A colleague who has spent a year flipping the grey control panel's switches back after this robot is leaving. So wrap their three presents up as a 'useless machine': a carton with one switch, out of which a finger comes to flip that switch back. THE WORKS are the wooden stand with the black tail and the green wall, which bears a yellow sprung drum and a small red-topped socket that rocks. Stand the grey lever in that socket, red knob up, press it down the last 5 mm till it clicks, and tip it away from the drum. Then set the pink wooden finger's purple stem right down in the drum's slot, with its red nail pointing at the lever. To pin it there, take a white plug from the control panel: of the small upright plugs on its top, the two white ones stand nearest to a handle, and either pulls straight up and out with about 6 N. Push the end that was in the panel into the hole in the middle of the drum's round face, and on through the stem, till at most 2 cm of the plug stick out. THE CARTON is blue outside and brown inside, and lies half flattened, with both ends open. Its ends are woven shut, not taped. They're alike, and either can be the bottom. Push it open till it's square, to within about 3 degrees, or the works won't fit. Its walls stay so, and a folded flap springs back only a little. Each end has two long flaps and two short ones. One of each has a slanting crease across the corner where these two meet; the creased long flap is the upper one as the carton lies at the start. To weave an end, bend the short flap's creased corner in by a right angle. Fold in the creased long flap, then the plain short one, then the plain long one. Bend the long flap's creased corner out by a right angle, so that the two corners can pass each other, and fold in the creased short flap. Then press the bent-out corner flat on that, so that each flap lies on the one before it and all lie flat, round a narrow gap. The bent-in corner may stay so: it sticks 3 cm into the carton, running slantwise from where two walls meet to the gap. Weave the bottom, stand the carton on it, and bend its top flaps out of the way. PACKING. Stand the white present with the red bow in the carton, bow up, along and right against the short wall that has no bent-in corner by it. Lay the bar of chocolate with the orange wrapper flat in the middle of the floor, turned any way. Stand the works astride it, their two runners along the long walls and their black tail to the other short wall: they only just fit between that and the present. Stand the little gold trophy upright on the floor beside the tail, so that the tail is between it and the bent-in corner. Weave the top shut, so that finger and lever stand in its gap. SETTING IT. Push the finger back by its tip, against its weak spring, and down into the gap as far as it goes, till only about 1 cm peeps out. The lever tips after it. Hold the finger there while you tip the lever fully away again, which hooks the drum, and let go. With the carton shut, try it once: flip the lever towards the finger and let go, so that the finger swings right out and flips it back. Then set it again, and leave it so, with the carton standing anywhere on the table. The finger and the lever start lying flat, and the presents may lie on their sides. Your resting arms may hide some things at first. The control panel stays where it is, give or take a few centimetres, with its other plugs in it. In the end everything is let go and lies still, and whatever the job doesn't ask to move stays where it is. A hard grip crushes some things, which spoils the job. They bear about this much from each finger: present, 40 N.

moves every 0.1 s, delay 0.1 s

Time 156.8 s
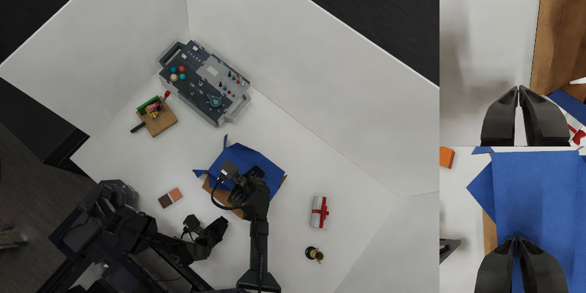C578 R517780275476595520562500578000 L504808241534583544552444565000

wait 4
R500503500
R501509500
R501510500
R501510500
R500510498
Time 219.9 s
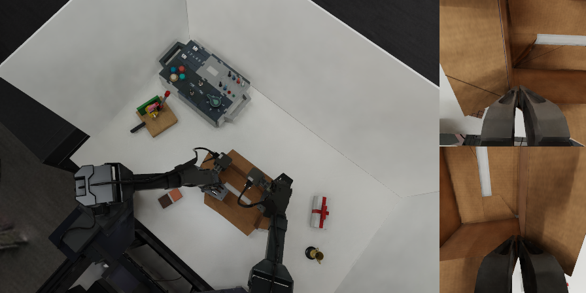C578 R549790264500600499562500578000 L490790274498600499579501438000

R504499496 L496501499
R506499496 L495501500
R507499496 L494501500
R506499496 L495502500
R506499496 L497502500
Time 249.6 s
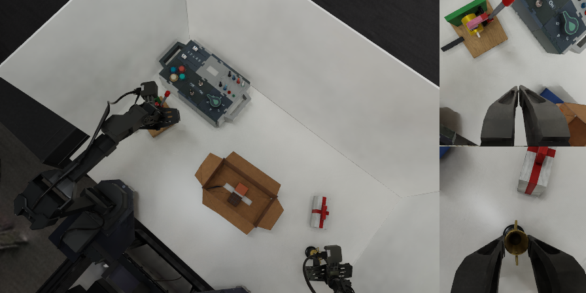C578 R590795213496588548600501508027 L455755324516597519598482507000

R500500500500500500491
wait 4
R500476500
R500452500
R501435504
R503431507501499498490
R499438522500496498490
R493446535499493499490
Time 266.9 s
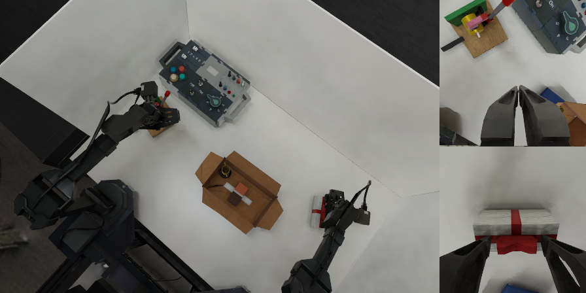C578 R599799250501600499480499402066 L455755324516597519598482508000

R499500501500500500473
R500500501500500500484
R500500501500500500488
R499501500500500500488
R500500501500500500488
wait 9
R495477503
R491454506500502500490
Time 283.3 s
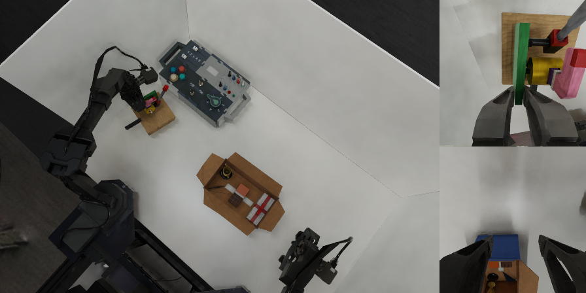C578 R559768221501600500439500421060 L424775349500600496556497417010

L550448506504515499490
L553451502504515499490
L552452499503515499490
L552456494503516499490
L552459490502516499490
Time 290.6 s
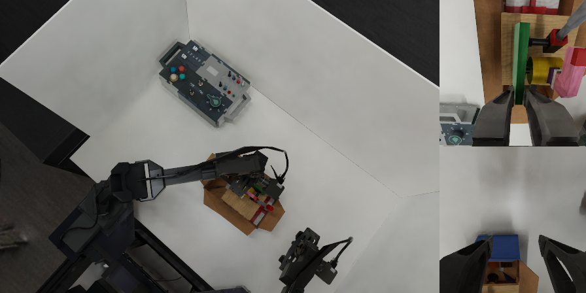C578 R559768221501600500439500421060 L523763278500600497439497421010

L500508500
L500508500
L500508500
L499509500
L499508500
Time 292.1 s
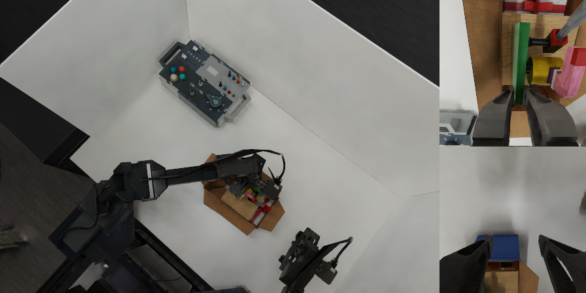C578 R559768221501600500439500421060 L522773278500600497439497421010

L497508503
L498507503
L498507503
L498508503
L499508502
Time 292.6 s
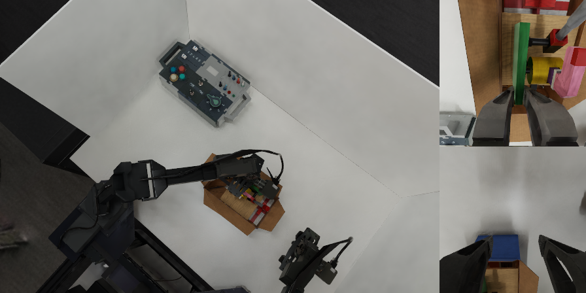C578 R559768221501600500439500421060 L522775279500600497439497421010

L499508502
L499509502
L499507502
L499507502
L499508502
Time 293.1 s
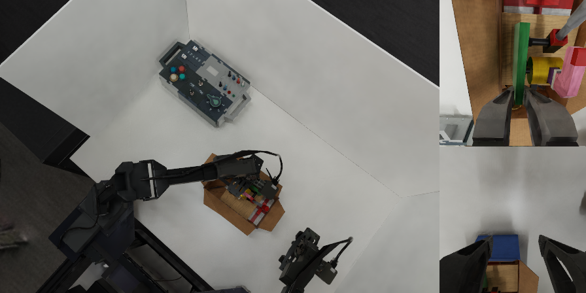C578 R559768221501600500439500421060 L522779279500600497439497421010

L499508502
L499508502
L499508502
L499507502
L499508502
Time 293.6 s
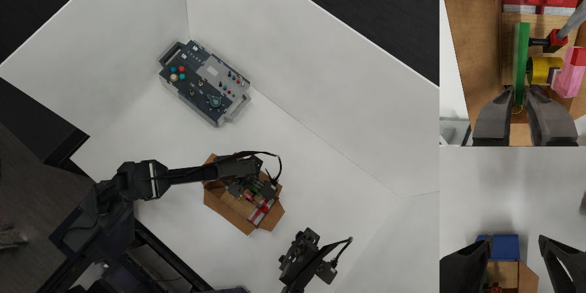C578 R559768221501600500439500421060 L522782279500600497439497421010

L499509502
L499508501
L499508500
L499511501
L499512500
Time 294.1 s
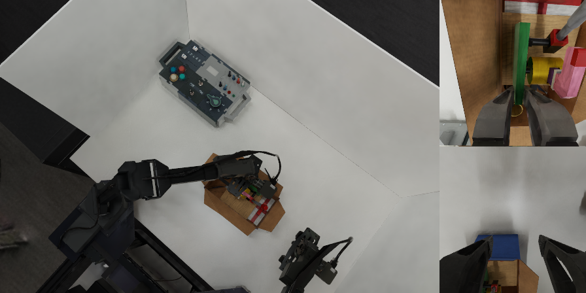C578 R559768221501600500439500421060 L522784279500600496440497420010

L499512500
L498513500
L498513499
L498513499
L498514499
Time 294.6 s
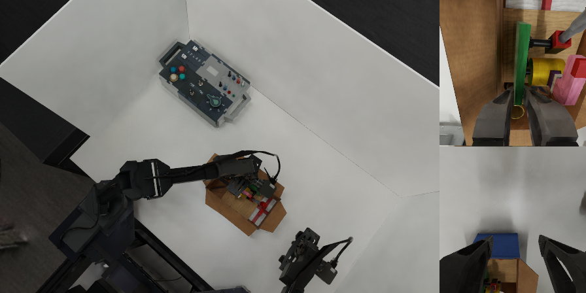C578 R559768221501600500439500421060 L522787280501600496440498420010

L498512498
L497513498
L498510498
L499508498
L500508498
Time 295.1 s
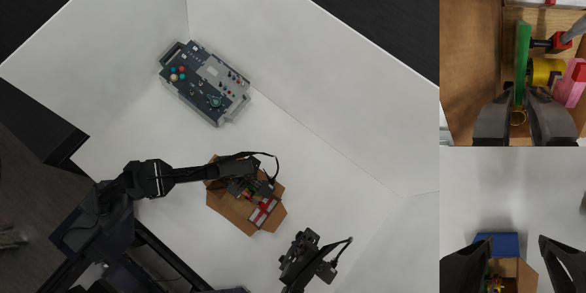C578 R559768221501600500439500421060 L521791280500600496440497420010

L500508498
L499507498
L499508498
L499511499
L499511500
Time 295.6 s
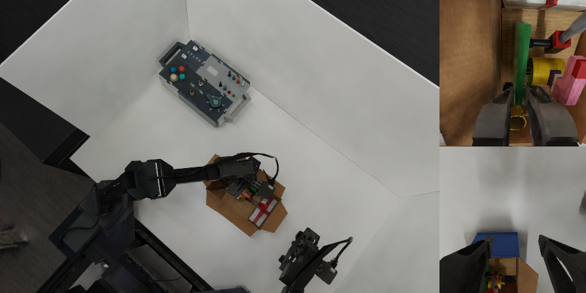C578 R559768221501600500439500421060 L522793279500600496440497420010

L497511500
L500500500500500500490
L500500500
hold
hold
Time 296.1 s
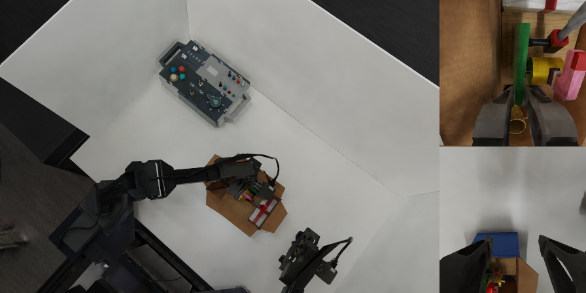C578 R559768221501600500439500421060 L522793279502600496439498420010

L499501500500500500514
L499501500500500500510
L499501500500501500508
hold
hold
hold
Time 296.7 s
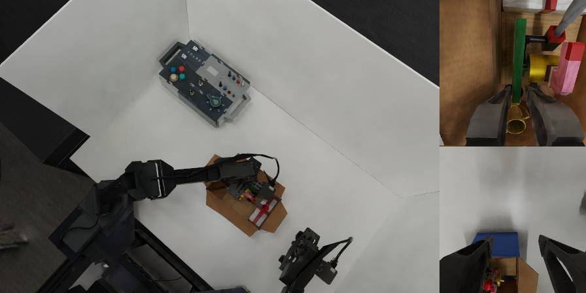C578 R559768221501600500439500421060 L522793279502600496439498420018

L499491500
L500481501
L500467501
L504453501
L505443501
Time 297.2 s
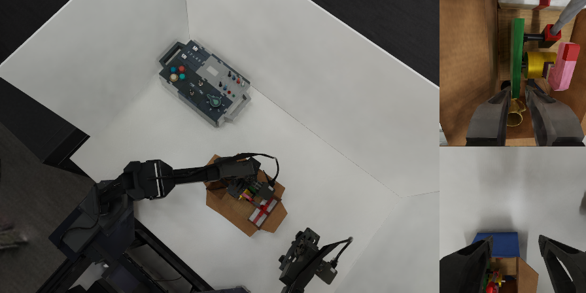C578 R559768221501600500439500421060 L521789278499600495439496421018

L505440501
L504457501
L504475501
L503487501
L504489501
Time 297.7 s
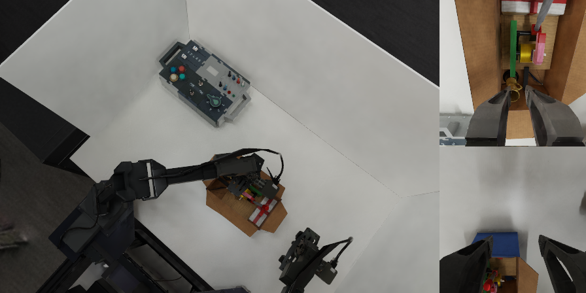C578 R559768221501600500439500421060 L522775279499600495438496421018

L504489501
L503490501
L503492501
L502495500
L501497500
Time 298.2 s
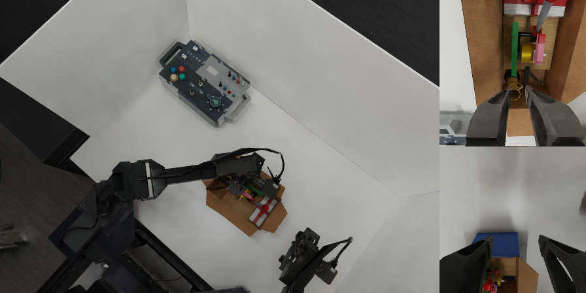C578 R559768221501600500439500421060 L522773279501600496439497421018

hold
hold
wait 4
L486501506494490503500
L472503511488480505500
L461504517484474506500
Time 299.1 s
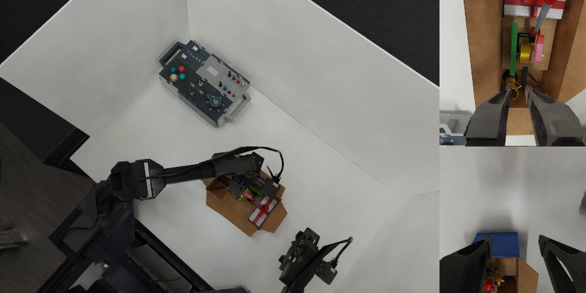C578 R559768221501600500439500421060 L521772279501600492444494418018

L457504518482472507500
L459502512482472506500
L460502507481473506500
L463501504481473506500
L464500503481473506500
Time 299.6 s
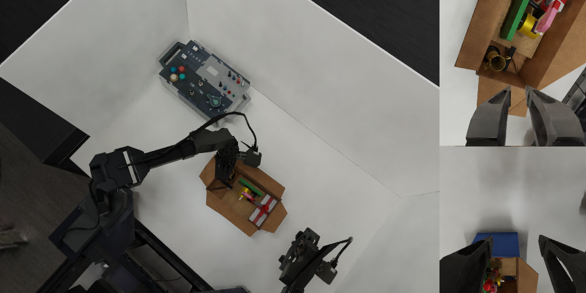C578 R559768221501600500439500421060 L504771285502595468483468407018

L466498501481473506506
L468497500481473505506
L470497498480473505500
L472496498480472504500
L474495498480473504500
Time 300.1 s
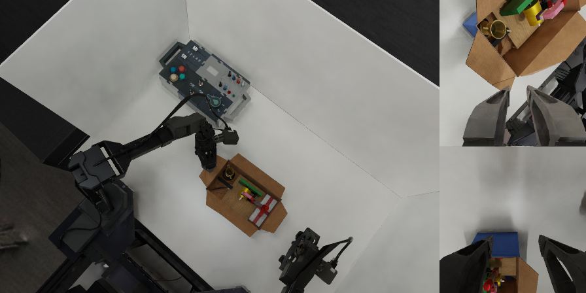C578 R559768221501600500439500421060 L491768287515583447524445420021

L476494497480473503500
L478493497479473503500
L479493497479473502500
L482502498481477502500
L486511498484480502500
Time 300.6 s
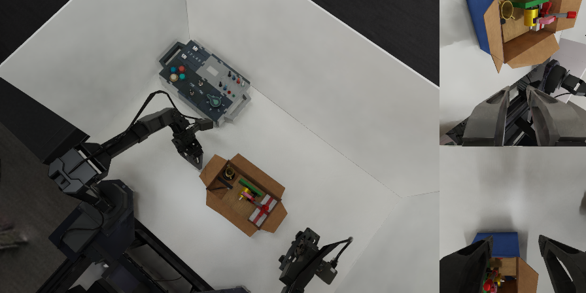C578 R559768221501600500439500421060 L482763287538568437552428454021

L491531497489488502500
L495547497494495501500
L497539496496499501500
L497524496496499502500
L496513496496500502500
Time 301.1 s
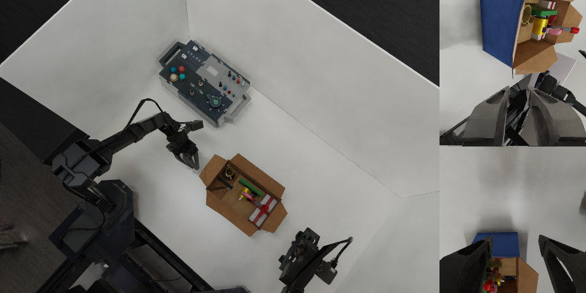C578 R559768221501600500439500421060 L480773287547562437557425468021

L496510496496500502500
L496509496497501502500
L496509496497501502500
L497507497
L498504498
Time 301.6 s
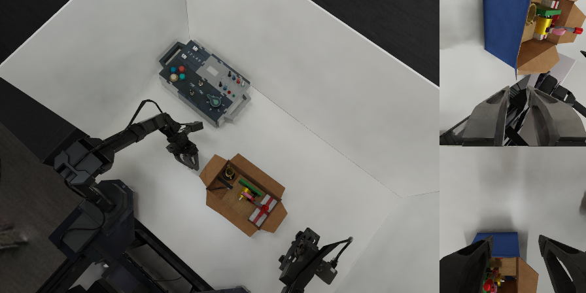C578 R559768221501600500439500421060 L479775287546562436558425469021

L498502499
hold
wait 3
L506506497499500499500
L511511493
L514514490499500498500
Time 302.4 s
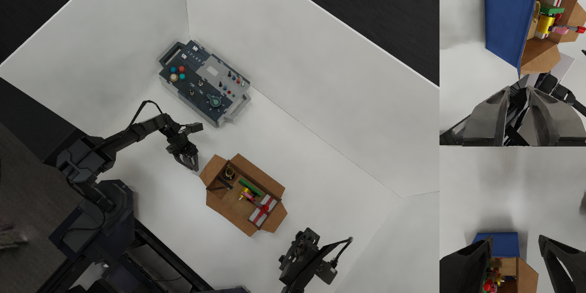C578 R559768221501600500439500421060 L479776286546561435559425471021

L514513487
L513513486
L512512486
L508507490
L504502494
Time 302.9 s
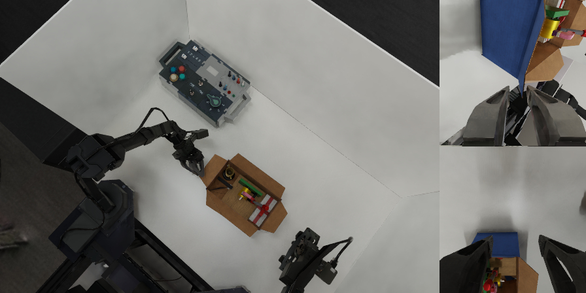C578 R559768221501600500439500421060 L484782282546560435558424471021

L502501497499500500478
L501500498499500500478
L501500497499500500488
L501500498
hold
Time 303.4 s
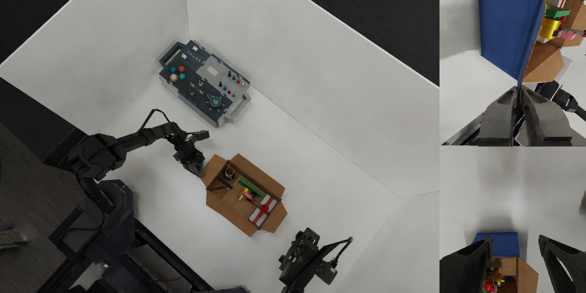C578 R559768221501600500439500421060 L485783281547559434558423472003

hold
L503498498499495511498
L504497498499491523498
L505495498500489530498
L506495498501489531498
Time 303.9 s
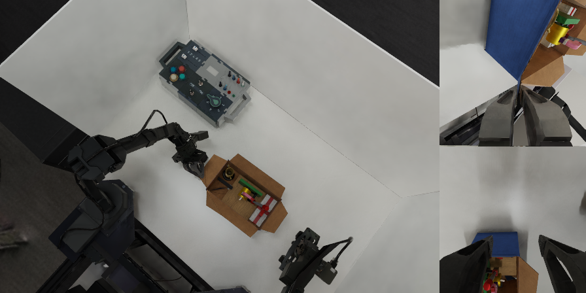C578 R559768221501600500439500421060 L485783281541565436573435481003

L506495499501489531498
L507495500501489531498
L507496500500489531498
L508497502500488531498
L508497503500488531498
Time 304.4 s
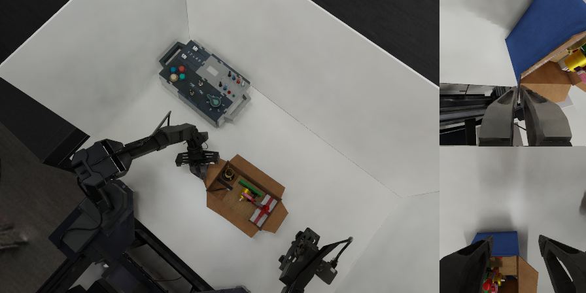C578 R559768221501600500439500421060 L487781279516578439598479499002

L508498503500487532498
L508498503500487532498
L508499504500487532498
L507499504500488530498
L507499504500489527498
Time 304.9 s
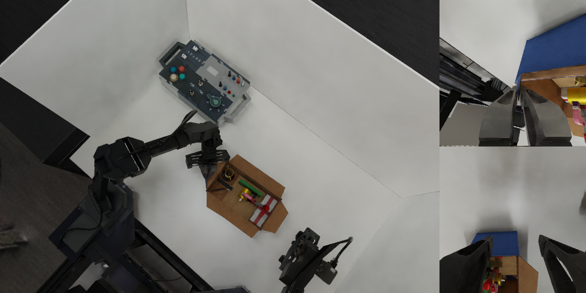C578 R559768221501600500439500421060 L489781279489577437594529519002

L505499503501492518498
L504498503502496509498
L503498503502498504514
L503498502502499502510
L503498503502499500508
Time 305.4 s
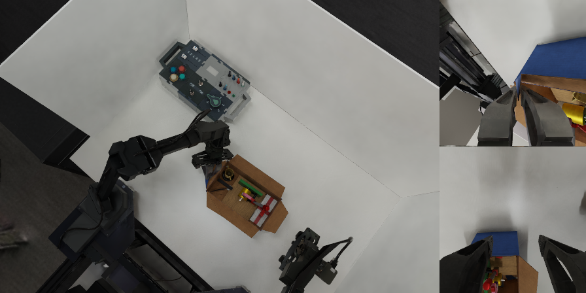C578 R559768221501600500439500421060 L490782279478573435584548525007

L503497503
L502497504
L502497503
L505486512
L507475520
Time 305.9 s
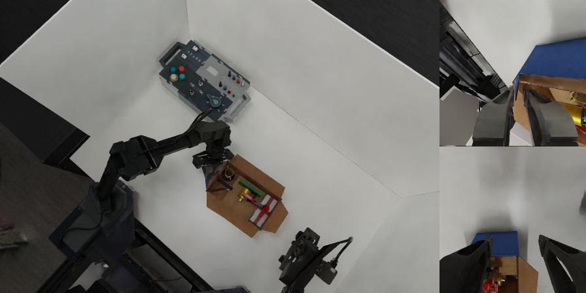C578 R559768221501600500439500421060 L491781280478573436584548526010

L505479517
L501490511
L499498505
L499499503
L499500503
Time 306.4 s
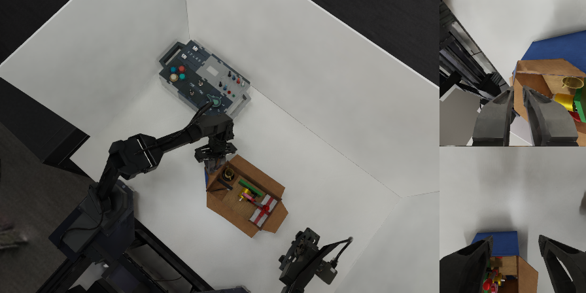C578 R559768221501600500439500421060 L493776284479574436584547526010

L499500502
L499500502
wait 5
R519488503505505495500 L500477500
R538476506511510489500 L499454499
R551464505515513485500 L499436499
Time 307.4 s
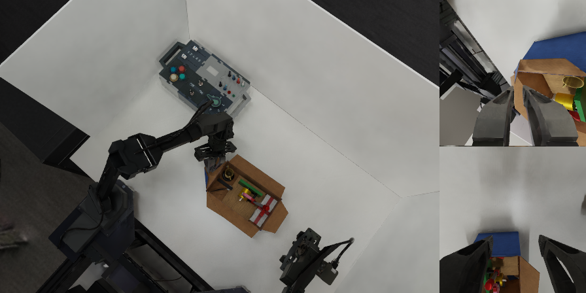C578 R562767221503600502437504423060 L492773285478573435583549526010

R554459503516513484500 L500427499
R536470502511509489500 L499430496502504497500
R519484502505504494500 L498435494502507496500
R506492503502501497500 L495447488504517494500
R503494503 L494457481506525492500
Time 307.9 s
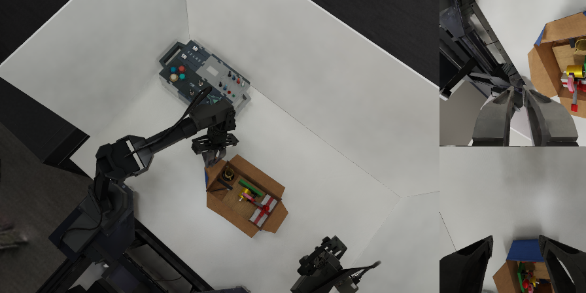C578 R577757221519597515429524434060 L492746285476574437585548523010

R502494503 L494466476507531491500
R502495503 L494471475507533491500
R501496503 L494475476507533491500
R501497502 L494478478507533492500
R500498501 L497482478507533492500
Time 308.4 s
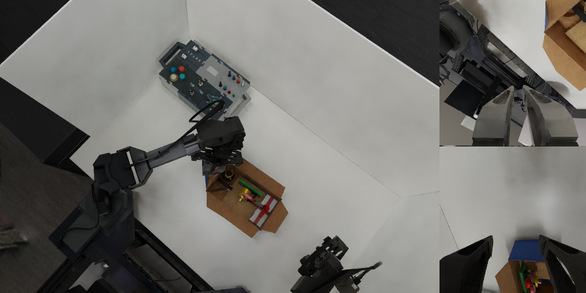C578 R578756222520597516429525435060 L490735276460582458592538486010

L498485479506534493500
L501490478506534494500
L502494479506534494500
L505499480506534494500
L507503480506534495500
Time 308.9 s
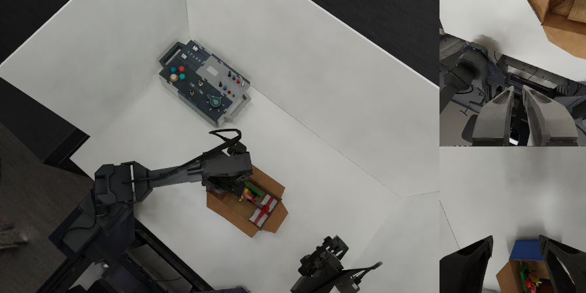C578 R578755222520597516429526435060 L490733268452587488576534445010

L510508481506533496496
L511513481506533497500
L513521481506534499491
L514526481506534501494
L515529481506534502500
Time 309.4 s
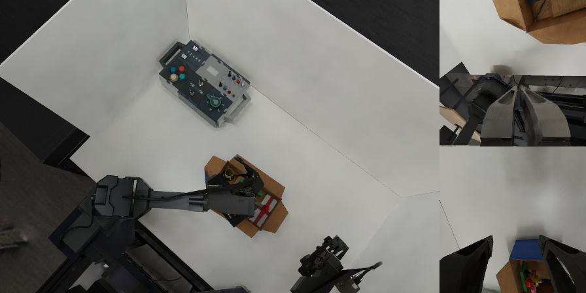C578 R578755222520597516429526435060 L495737260458589517542536417000

L516531481506534502500
L517534481506534503500
L516535481506535503500
L515537480506535504500
L515537480506534504500
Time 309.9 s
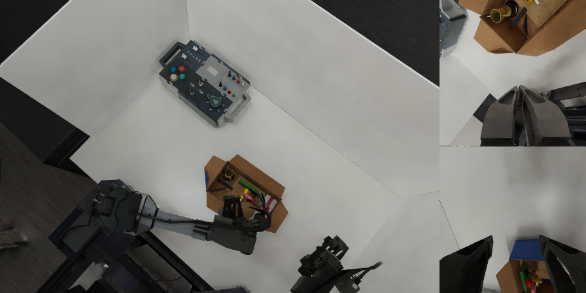C578 R578755222520597516429526435060 L502751252470586542495543410000

L514539479507534505500
L513540479507534505500
L512540478506535506500
L510541477505535507500
L508542476505534507500
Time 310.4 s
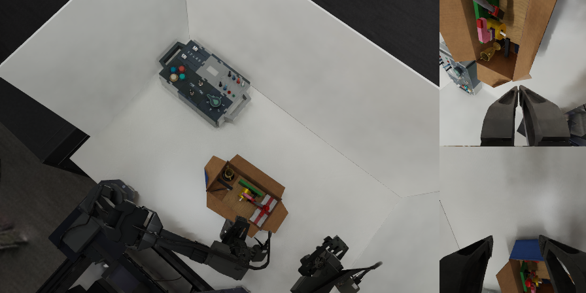C578 R578755222520597516429526435060 L508768243490580559450547427000

L506543475505534507500
L505545484504527506500
L504547494503519504500
L502531500502511502500
L500515502501506501500
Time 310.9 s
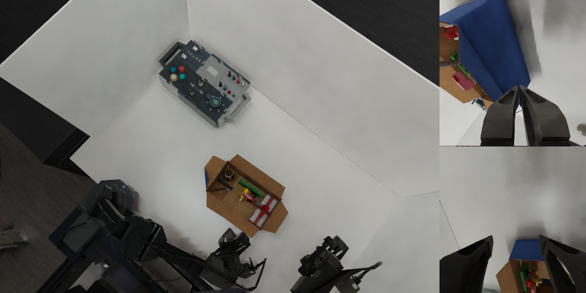C578 R578755222520597516429526435060 L510787236507577564423545454000

L499504501501503501500
hold
hold
hold
hold
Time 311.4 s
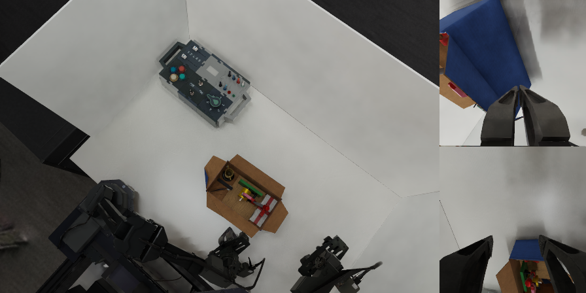C578 R578755222520597516429526435060 L510789237508576564422545456000

hold
hold
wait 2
L506489504
L511478508
L516471514
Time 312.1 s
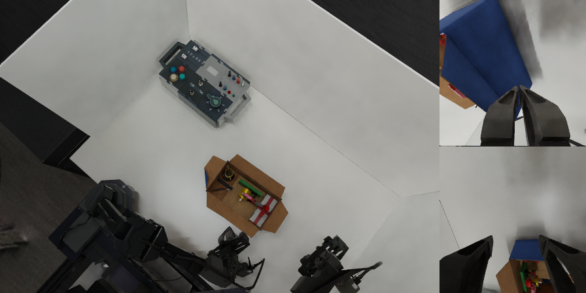C578 R578755222520597516429526435060 L510789237508576565420543458000

L519468520499499497500
L523472525499499496500
L525478528499499497500
L525489530499498497500
L524499530499498497500
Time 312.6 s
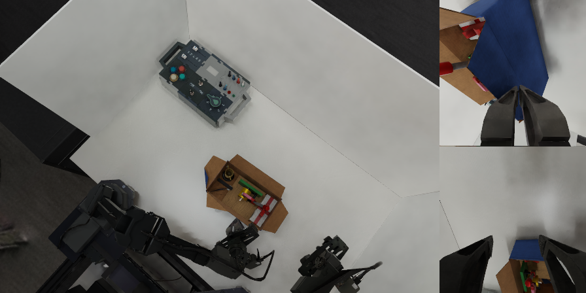C578 R578755222520597516429526435060 L517781246508576565419543459000

L520513526499499497500
L517524522
L512517514
L507509508
L504503505
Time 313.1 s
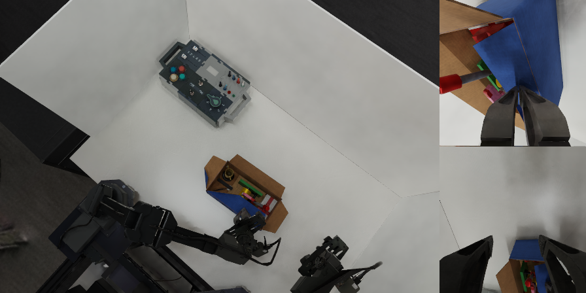C578 R578755222520597516429526435060 L523786254509576564420544459000

L503501504
L503501504
L502501504
L501500502
hold
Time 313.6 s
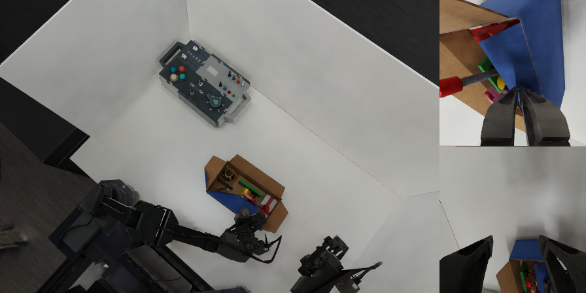C578 R578755222520597516429526435060 L524787255509576564421544458000

hold
hold
R486517504503491508500 L493490504491495499500
R471534507507482515500 L486480509482491497500
R462544507511478519500 L481470513476488495500
R459545506514480520500 L480464514475488493500
